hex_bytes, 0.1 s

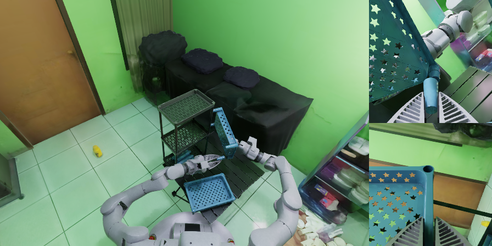R 279 957 803, -84 -7 54, 5 98 20, 13. L 233 979 646, 86 25 44, 23 57 -79, 17. Camera 1187, 2 72 70, 100 -2 0

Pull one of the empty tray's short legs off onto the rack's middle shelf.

800800800800800800FFF7FD805806800800800F1F
